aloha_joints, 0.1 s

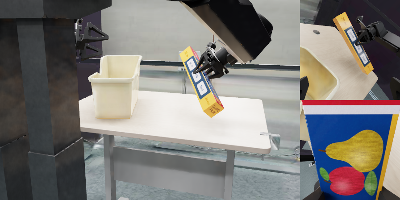R joints -67 15 53 -17 -99 48 84, 611 -144 160, -6 75 -66, 62 -49 -62, 42. L joints 17 -25 -1 107 77 -9 -59, 458 170 271, 59 -79 -16, -61 -57 55, 100. Camera -462 -315 342, 92 31 -25, 32 -95 0
[0.301, -0.432, -0.019, 1.862, 1.343, -0.149, -1.026, 1.00, -1.173, 0.269, 0.918, -0.300, -1.724, 0.842, 1.472, 0.42]

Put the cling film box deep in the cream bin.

[0.359, -0.392, -0.038, 1.813, 1.405, -0.054, -1.065, 0.99, -1.168, 0.281, 0.898, -0.367, -1.849, 0.717, 1.435, 0.00]
